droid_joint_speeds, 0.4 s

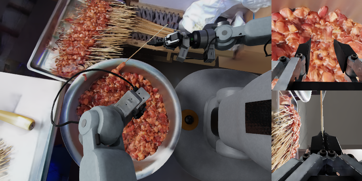R joints -118 68 40 123 -71 6 27, 328 -266 447, 98 18 0, 0 0 100, 2. L joints 140 65 -91 -97 -43 10 54, 335 -51 395, -31 -36 -88, -75 66 0, 35. Camera 350 40 1076, 2 -18 -98, -99 -10 0

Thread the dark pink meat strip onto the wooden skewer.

[0.00, 0.00, 0.00, 0.00, 0.00, 0.00, 0.00, 1.00, 0.02, -0.03, 0.03, -0.05, 0.03, 0.00, -0.05, 0.62]
